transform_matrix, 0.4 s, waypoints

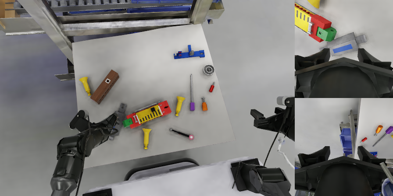R 207 -324 150, 56 -6 -82, 11 99 0, 69. L 268 197 56, 29 -27 -92, -54 75 -39, 59. Camera 161 84 750, 27 -6 -96, -19 -98 1
right matrix: -0.819 0.106 0.563 0.207 0.088 0.994 -0.059 -0.324 -0.566 0.002 -0.824 0.150; gripper: 0.069
left matrix: -0.795 -0.535 0.286 0.268 -0.603 0.752 -0.268 0.197 -0.071 -0.386 -0.920 0.056; gripper: 0.059

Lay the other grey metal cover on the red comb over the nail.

right matrix: -0.819 0.106 0.564 0.207 0.089 0.994 -0.059 -0.324 -0.567 0.002 -0.824 0.150
left matrix: -0.962 -0.083 0.260 0.266 -0.140 0.968 -0.207 0.195 -0.235 -0.236 -0.943 0.057
